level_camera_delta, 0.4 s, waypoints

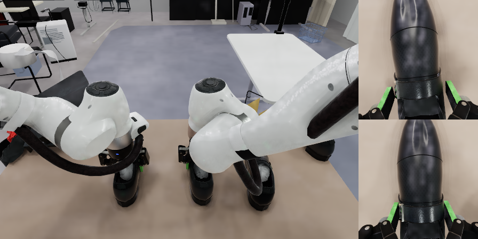R 67 583 472, 0 99 13, 100 0 2, 75. L -172 586 459, 0 99 14, 100 0 2, 88. Camera 628, 0 63 78, 100 0 0

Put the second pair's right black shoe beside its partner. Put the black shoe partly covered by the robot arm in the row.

R501500499501500500512 L500454500500500500500
